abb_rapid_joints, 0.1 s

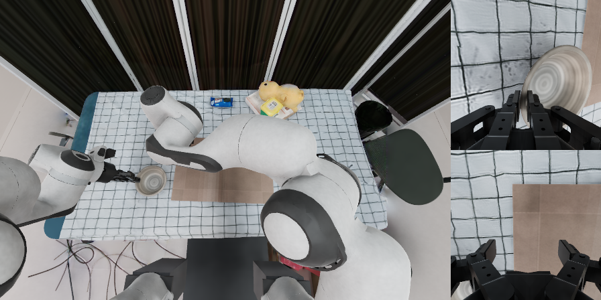R joints 4 49 43 -89 -38 124 14, 554 182 100, 1 2 -100, -1 -100 -2, 75. L joints 14 16 11 -139 -43 133 15, 408 361 48, 0 -49 -87, 1 -87 49, 9. Camera 230 -25 842, 38 1 -93, 3 -100 0
T_ROB_R: MoveAbsJ [3.8,48.8,43.1,-89.3,-37.7,123.9,13.8], vmax, fine, tool0;
T_ROB_R: g_MoveTo 75.0;
T_ROB_L: MoveAbsJ [13.7,16.5,11.3,-139.3,-42.9,133.5,15.4], vmax, fine, tool0;
T_ROB_L: g_MoveTo 8.6;

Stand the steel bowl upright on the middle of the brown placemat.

T_ROB_R: MoveAbsJ [-2.9,41.2,44.7,-99.2,-35.1,125.1,11.1], vmax, fine, tool0;
T_ROB_R: g_MoveTo 74.8;
T_ROB_L: MoveAbsJ [13.7,18.2,11.0,-138.6,-43.5,134.6,16.0], vmax, fine, tool0;
T_ROB_L: g_MoveTo 0.0;
